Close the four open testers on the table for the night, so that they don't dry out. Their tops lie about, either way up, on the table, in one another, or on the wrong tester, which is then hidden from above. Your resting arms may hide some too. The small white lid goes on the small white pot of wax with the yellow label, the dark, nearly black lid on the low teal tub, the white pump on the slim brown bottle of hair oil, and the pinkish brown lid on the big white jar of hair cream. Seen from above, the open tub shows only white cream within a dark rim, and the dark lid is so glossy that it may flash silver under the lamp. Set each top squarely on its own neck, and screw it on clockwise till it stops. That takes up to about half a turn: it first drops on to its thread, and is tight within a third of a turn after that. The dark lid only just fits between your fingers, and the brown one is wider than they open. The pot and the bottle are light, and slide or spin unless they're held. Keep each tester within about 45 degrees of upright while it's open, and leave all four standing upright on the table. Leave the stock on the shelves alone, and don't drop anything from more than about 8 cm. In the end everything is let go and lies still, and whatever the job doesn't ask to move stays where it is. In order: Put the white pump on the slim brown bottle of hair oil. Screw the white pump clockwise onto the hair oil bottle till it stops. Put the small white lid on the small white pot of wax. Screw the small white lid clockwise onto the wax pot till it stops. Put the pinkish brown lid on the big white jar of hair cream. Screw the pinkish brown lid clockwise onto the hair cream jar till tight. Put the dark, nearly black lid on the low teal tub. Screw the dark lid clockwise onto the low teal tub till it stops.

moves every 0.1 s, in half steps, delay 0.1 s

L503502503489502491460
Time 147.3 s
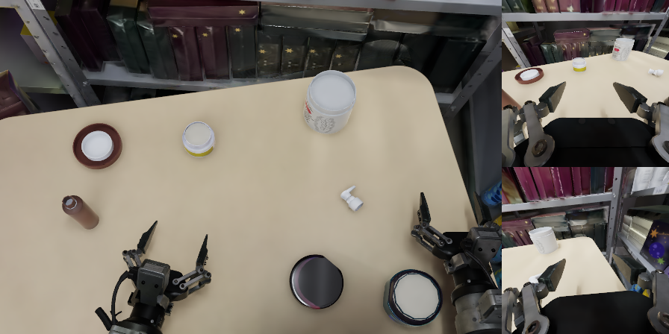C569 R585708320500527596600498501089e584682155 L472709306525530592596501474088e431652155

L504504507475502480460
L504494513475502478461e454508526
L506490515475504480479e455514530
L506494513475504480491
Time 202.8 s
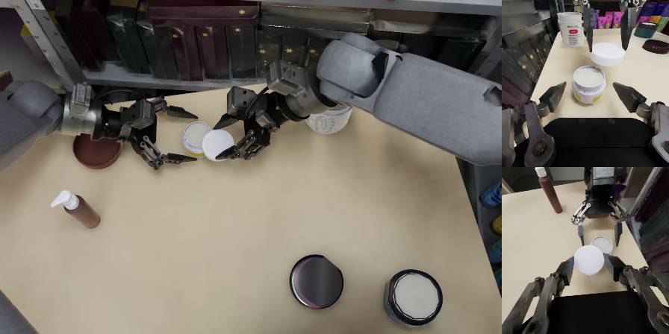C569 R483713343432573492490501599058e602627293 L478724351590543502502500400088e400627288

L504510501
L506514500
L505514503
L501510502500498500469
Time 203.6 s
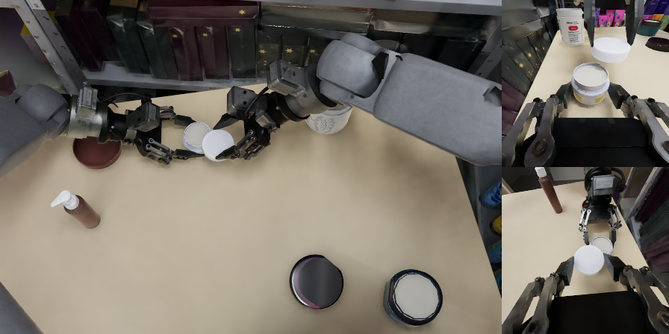C569 R483713343432573492490501599058e602627293 L480726352590543502502500400061e401628289

hold
hold
L496500501500500500506
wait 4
R483500513
R466502527
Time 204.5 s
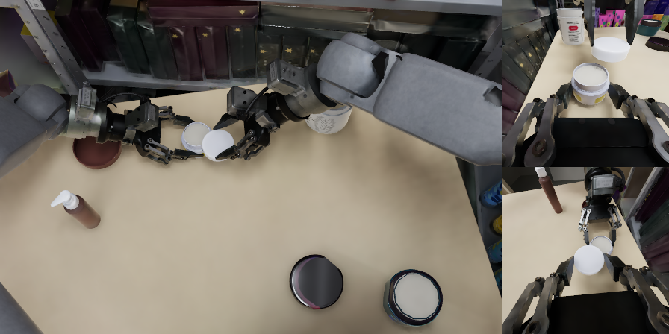C569 R482713344432573493490501600058e600627294 L479726352590543502502500400061e401628289

R455502532
R460504528
R475504520
R484504515e478520502
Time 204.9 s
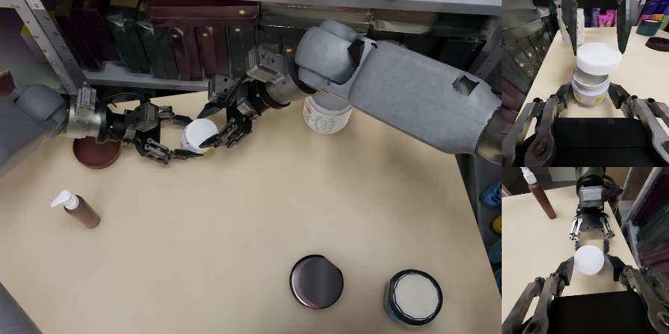C569 R475713349432573493490500599058e592628296 L479726352590543502502500400061e401628289

R485504513e482522501
R490510507
R496516501
R504522499
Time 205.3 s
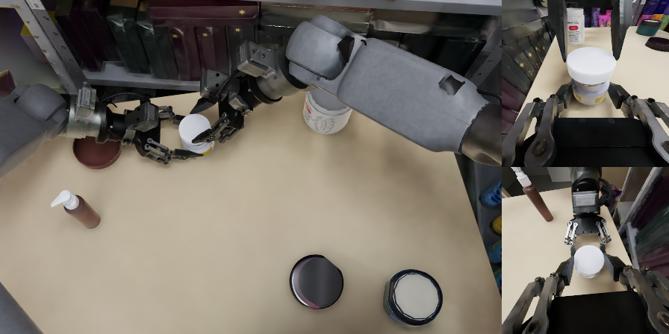C569 R472713351431572493490500599058e589631297 L479726352590543502502500400061e401628289

R504522499
R504518499
R504518499
R504522499e499524496
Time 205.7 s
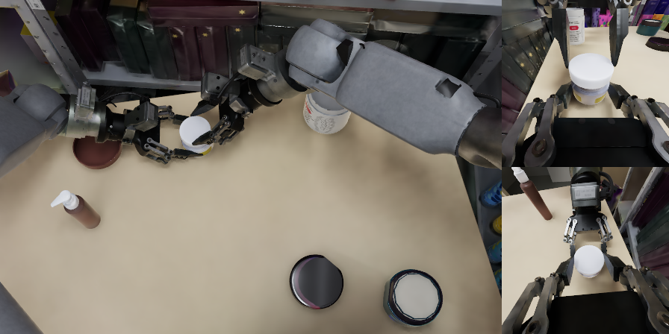C569 R472715351431572493490501599058e589633297 L479726352590543502502500400061e401628289

R504518499e501524496
R504510501499516498490 L501500498500498500500
R504510501499530498490 L503500497500496500500
R507510494498534501490 L505500494498496501500
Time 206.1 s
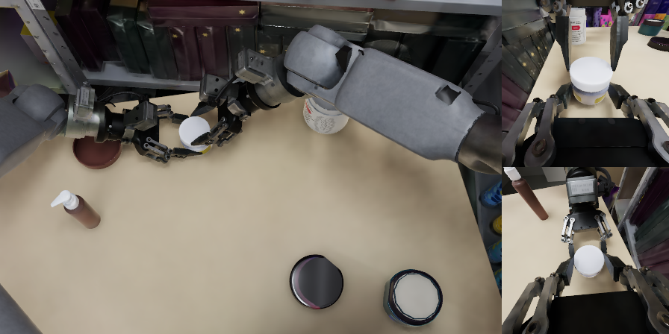C569 R472717352431573500500500600058e591636295 L479726353590543504504501400061e400628288

R508510493498534501490 L505500494498496499500
R511510497499534498490 L501502496500494500500
R511510497499536498490 L499502496
R511510495498536499490 L499502496500496500500
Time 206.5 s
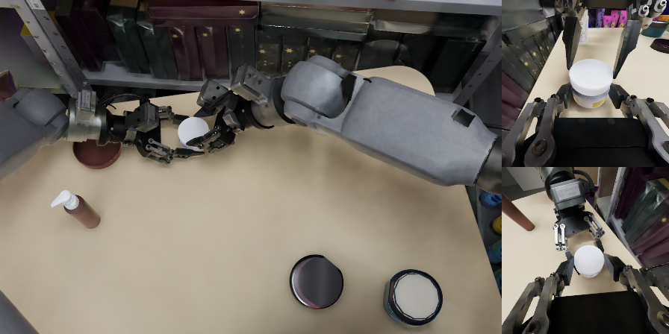C569 R471717352433573515522500597058e597641292 L480726353590543506507501400060e399627287

R510510497498534501490e517524487 L499502496498494501500
R510510497498534501490e510516491 L499502496498494501500
R511510497499534498490 L499502496500494500500
R509510495499520498490 L499502496
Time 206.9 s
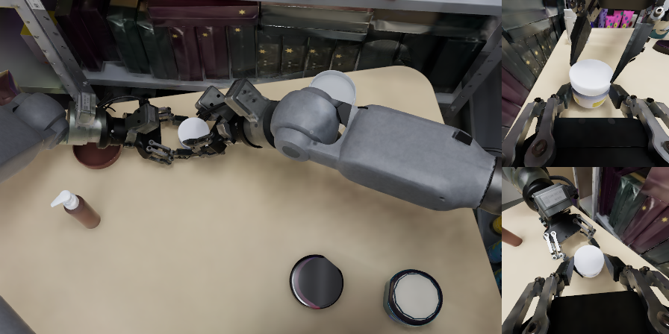C569 R472717352440572534549501587058e600646289 L480726352590543510511500401060e398627286

R507510496 L497502497
R508510500e502494501
R508510500e502492501
R510510499
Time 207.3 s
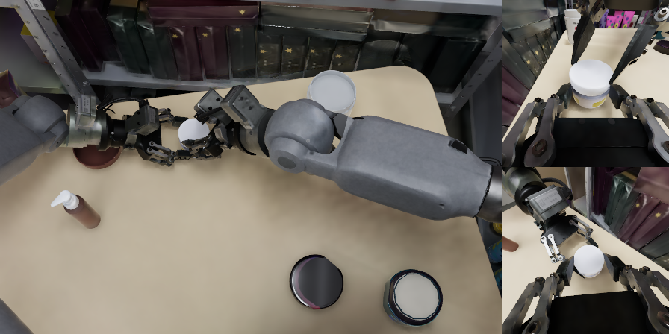C569 R472717351440572535551501586058e600648289 L480726352590543510511500401060e398626285

R508510500
R508510500
R508508500
R506508500
R506508500
R506508500
R506508500
R506508500
R506508500
R506508500
R506508500
R506508500
R506508500499516498490
R506508500499530498490 L498500501500496500500
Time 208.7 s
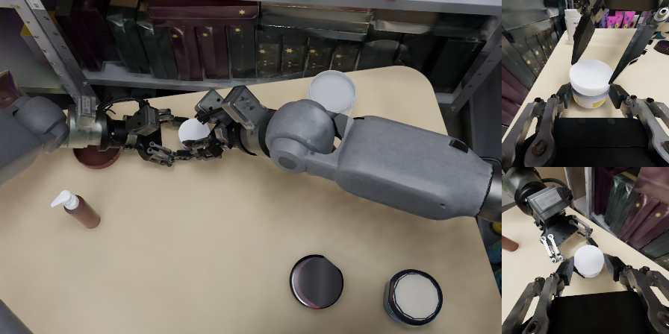C569 R472717351441572538555501583058e599649289 L480726352590543510511500401060e397626285

R506508500499536496490e479524498 L498500501500494500500
R506508498499536498490e472512504 L498500501500492500500
R504506501501536498490 L498500501500492500500
R502504501499536498490 L498502501500494500500
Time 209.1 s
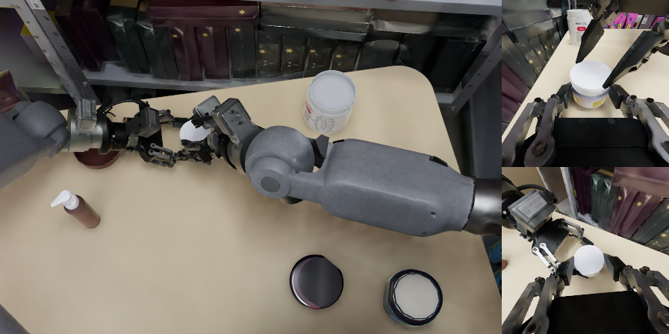C569 R473718351452572550573502568058e595654288 L480726352589542514515500401060e396626284

R501502502499536498490e454512507 L496502501501494502500
R501500502500536500490e451506510 L495502504501492502500
R501500502501536498490 L497500503498492501500
R501500502501538498490 L497500503498492501500
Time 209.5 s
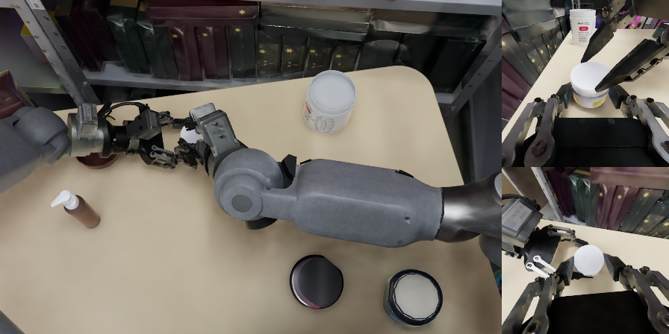C569 R473718351469573561590501544058e586658288 L480726352589543518519500402060e395625282

R499500502500522500490 L495500504
R497500503498506501490 L497500503
hold
hold
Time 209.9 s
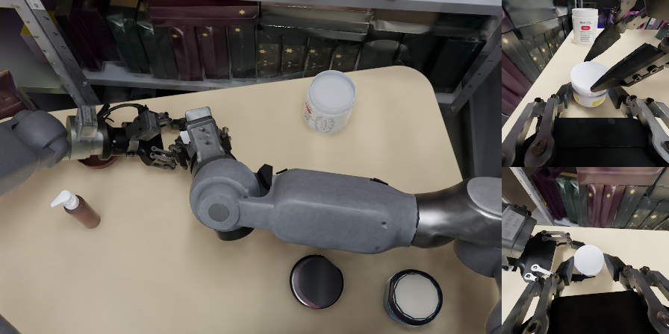C569 R473718351475573564593501536058e581661288 L480726352588543519521500402060e394625282

hold
hold
R501500502500502500514
R501500502500502500513
R501498502500500500510
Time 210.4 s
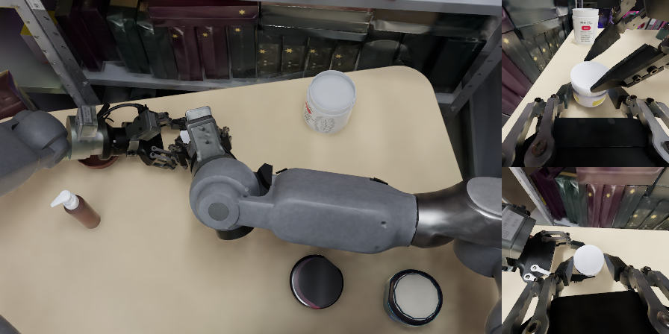C569 R474719352476573564594500535067e580661288 L480726352588543519522500402060e394625281

R496494499
R496494499
R496494499
R498496501
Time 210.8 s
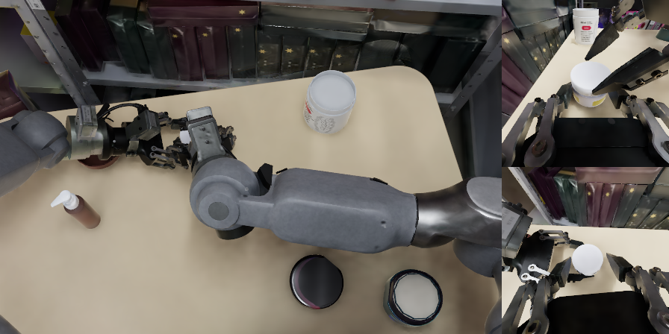C569 R474719352476573564594500535069e581661288 L480726352588543520522500402060e394625282

R498498501501484502500 L500500500500506500500
R496502501501468502500 L500500500500510500500
R511506507501464498500 L502500499502512499500
R512506507501464498500 L504500499502512499500
R511504507501464498500e547434517 L504500501500512500500
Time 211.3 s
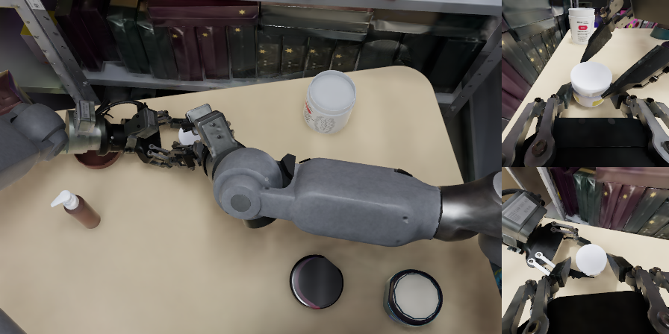C569 R471719351461573556583502556069e589656289 L479726352589543514516500401060e396625284

R512506507501464498500e539426520 L502500501500512500500
R513504509501464498500 L502500501502514499500
R515506508501464496500 L504500501502514499500
R515506508501464496500 L502500501500512500500
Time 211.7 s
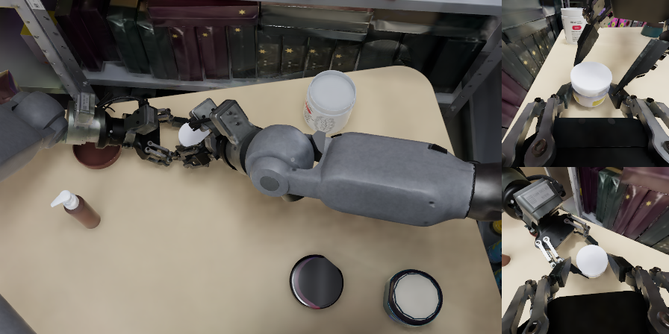C569 R470719350445572541561502579070e596642292 L479726351590543505505500400060e399627287

R514506506501464496500e506434515 L502500501500512500500
R514508506499464496500e500436515 L503500503502512499500
R513506509501464498500 L505500503501512498500
R507502510502464499500 L502500501501512498500
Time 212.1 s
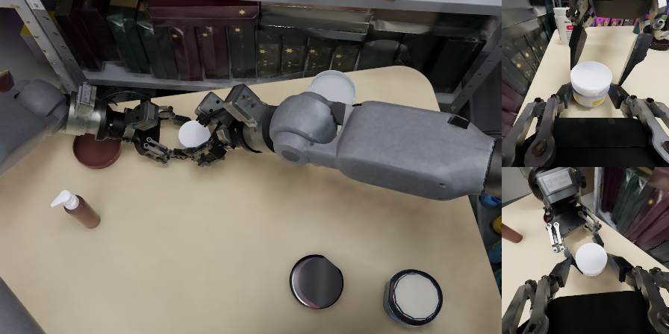C569 R472719350436573524537502593070e597632294 L479726351590543497497500400060e403629290

R504502507501464498500 L502500501502512499500
R503502510503464497500 L502500501500512500500
R500502508501464498500 L502500501500512500500
R502504508501464498500 L505500503502512499500
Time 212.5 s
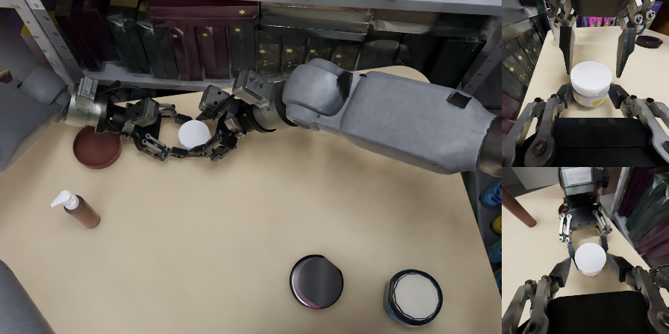C569 R472719350432573508513502599070e593628296 L479726351590543490489499401060e406632293

R503502510502464499500e457512509 L505500503502512499500
R502502508502464499500e452522508 L504500501502514499500
R496500507500464500500 L504500501502514499500
R493500506500480500475 L504500501501508498500
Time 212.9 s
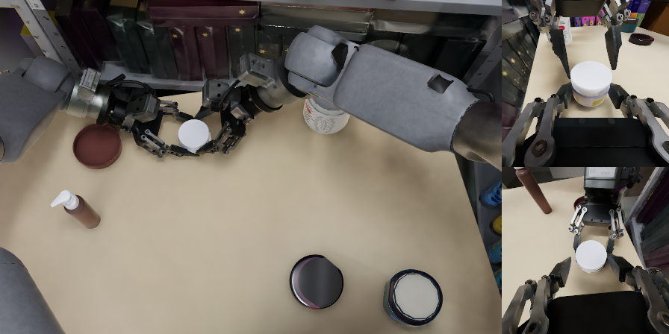C569 R473719349433573486481502598070e584628298 L479726351588544481479499402060e410635296

R495504510502496499475 L504500501
R498506499500500500482 L504500499
R498506494500500500488 L504500499
R498506494499500498488 L506500498
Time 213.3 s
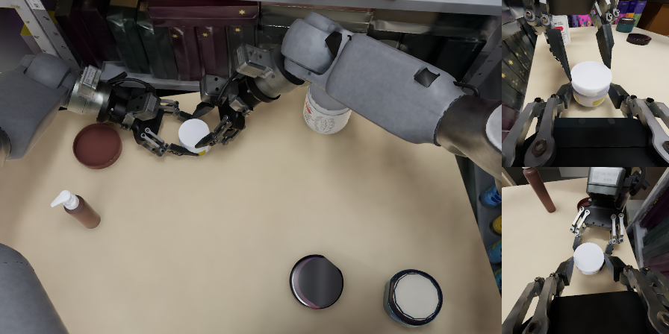C569 R472719351433573486480500598058e581629299 L479726351588543481479500402060e411636297

R498506494499500498487 L506500498
R499506496499516498490 L506500500500496500500
R499506498500532500490 L506500500500490500500
R502506493500536500490e568528482 L505496496500490500500
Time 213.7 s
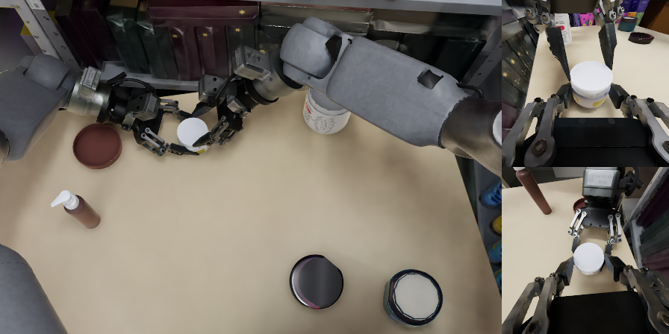C569 R472719352433573492488500599058e583629298 L479727352589543483481500402060e411635296

R503506491498536501490e561538480 L505496494499490498500
R503504491498538501490 L505496494498490499500
R504506493498538501490 L507496494498488499500
R504506493498536501490 L507496494500488500500
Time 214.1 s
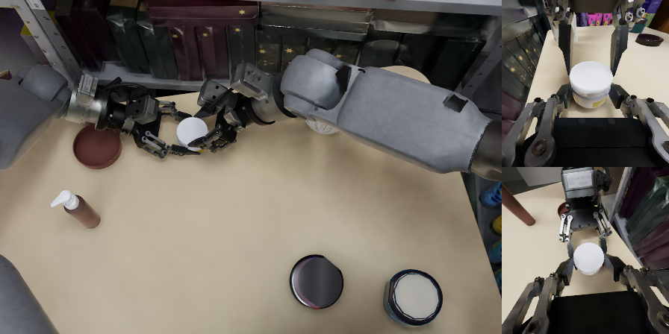C569 R471719352433573511516500599058e594634295 L479727352590543491490500400060e407632293

R504506493498536501490 L506496492500490500500
R505506494498538501490 L506496492499490498500
R507506494498538501490e508524491 L506496492499490498500
R507506496500538500490e501514496 L506496492499490498500
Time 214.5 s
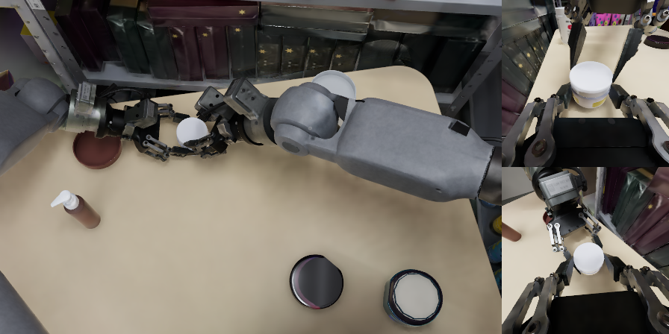C569 R471719352438573529543501590058e598642292 L479727353590544500499501400060e403629290

R508508498501538498490 L506496492498490499500
R506506498499538498490 L504496493498490501500
R504506499499538498490e475522501 L502496493500490500500
R504508499499538498490e468514505 L502496493499490498500
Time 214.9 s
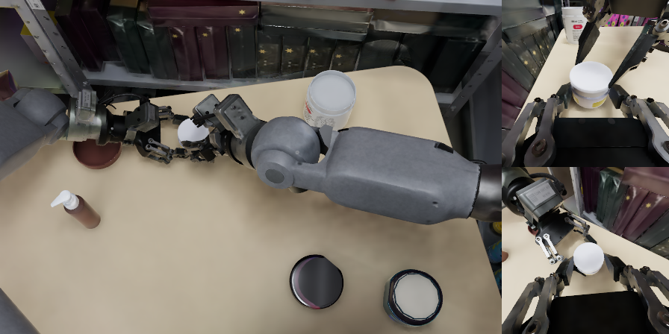C569 R472719352448573545567501575058e596647291 L479727353590544507508500400060e399627287

R504508501499536498490 L502496493499490498500
R504508501499538498490 L502496493500490500500
R507508502499540498490 L502496493500490500500
R507508502500540500490 L502496493500488500500
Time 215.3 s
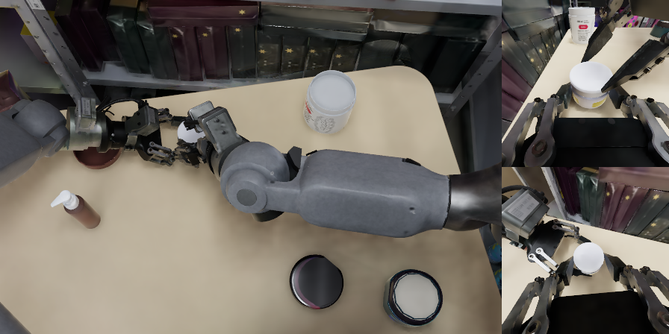C569 R472719351465573558586501551058e587653291 L479727353589543515517501401060e396626284

R507508504498540501490 L502496493499488498500
R507508504498524499490 L500498494499494498500
R508508506499510498490 L500498494
R511508507 L500498494
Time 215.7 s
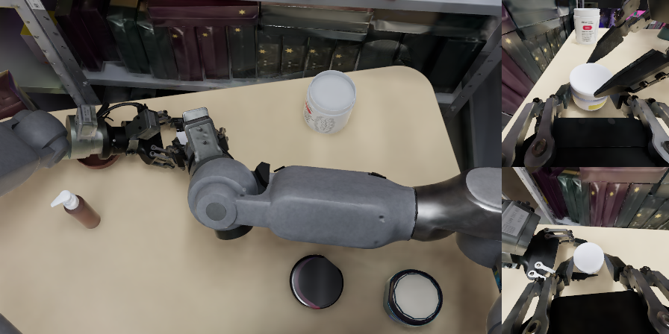C569 R472719351474573563593501536058e580657290 L479726353588543520522501402061e395625282

R511508507 L500498494
R512508507 L500498494
R512508507 L503500495
R512508507 L503500495
R512508507 L503498495
R512508507 L503498495
R512508507 L503498495
R512508507 L503500495
R512508507 L503500495
R512508507 L503498495
R508506506 L501500498
R505504503 L499500498
R505504503499502498516 L499500498500500500528
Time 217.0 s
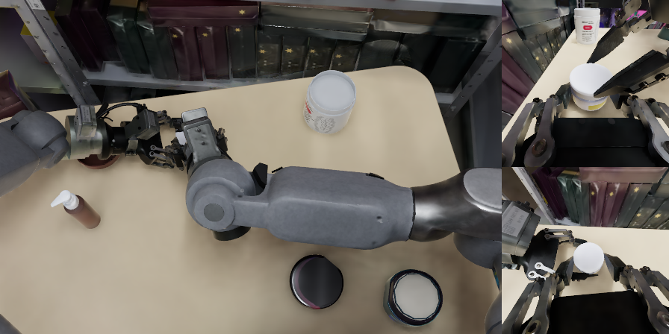C569 R471719351475573563593501536058e579658290 L479726353588543520522501403061e394625282

R506504505500502500516 L501500498500500500528
R505504503500502500513 L500500500500500500522
R504500501500500500505 L499500502500500500508
R505500503 L499500502
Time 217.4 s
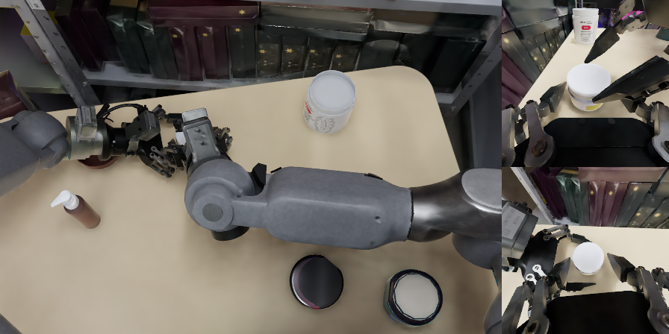C569 R471720351475573563594501535072e579658290 L479726352588543519521500402087e395625282

R505500503
R506500505
R505500503
R510472493 L492472500
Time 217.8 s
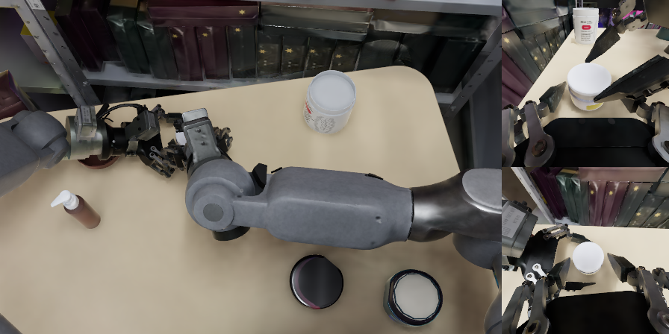C569 R472720351475573563594501535073e581657290 L479727352588543520522500402088e394624281

R516444483498498501500 L485444498
R533442486497490509500 L479438498501500502500
R555456494494486516500 L479448494
R562476498495490512500 L484462494501500502500
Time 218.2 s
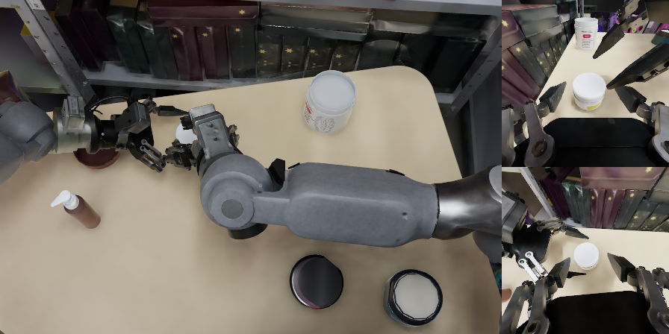C569 R478712348468574559591507541073e591654289 L475716352588544519521500402088e390620275

R554476500494486516500 L463478488499502511460
R551478495490478522500 L441488478497504518460
R553484509491488513500 L452490487498502513460
R534486511493492512515e552464486 L455498488498502513466
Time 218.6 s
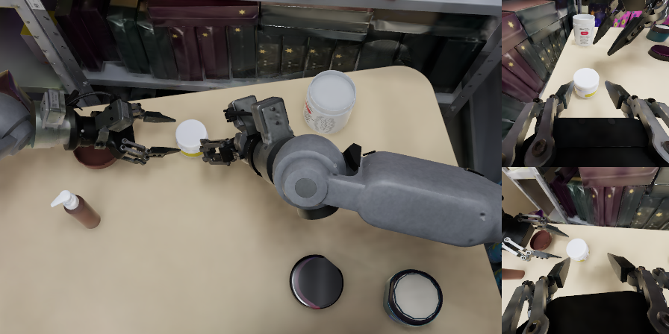C569 R487709347454573551585519550073e608650284 L467714349584551517520501402055e386616269

R511486501491486517515e543460489 L444504481497506518478
R524492512489488514512 L433504485497504520488
R522494510488490514500 L432504489497502520500
R517492509488488516500 L429502492496502520500
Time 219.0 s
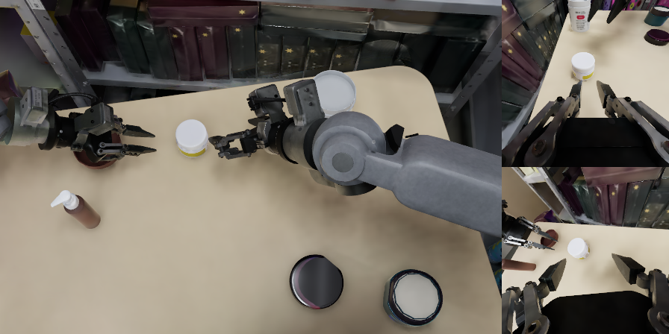C569 R489706347441571540576532556087e617644281 L456716345577562513516501401028e384614264

R520490511488488516500e527460494 L431502491496502520500
R522488510488490516500e524452497 L431502491498502521500
R526490509490490516500 L431506487498500521500
R523492506489490514500 L438504487497498518500
